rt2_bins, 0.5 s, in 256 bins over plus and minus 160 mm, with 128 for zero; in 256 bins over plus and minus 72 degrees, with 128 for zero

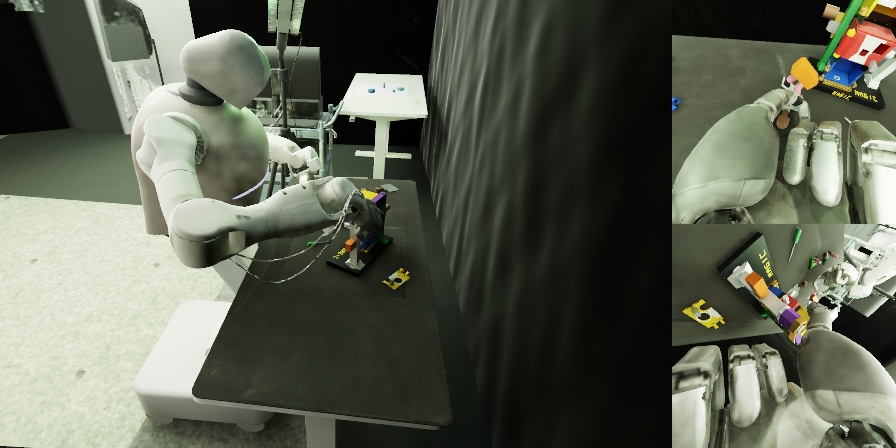R 464 -120 200, -22 54 -82, -95 6 29, 93, tips -67 -41 197, -70 -152 196, -28 -79 96, -7 -84 89, 10 -90 78. L 372 221 85, 91 -40 -12, -40 -74 -55, 8, tips -39 85 189, -39 100 189, -25 77 97, -6 79 93, 13 85 83. Camera 473 -1095 816, -6 84 -53, 100 7 0

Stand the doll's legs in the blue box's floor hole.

0 128 128 128 128 128 128 0 128 128 128 128 128 128 128 128 128 128 128 128 128 128 128 110 84 157 92 142 123 255 128 128 128 128 128 128 128 128 128 128 128 128 128 128 128
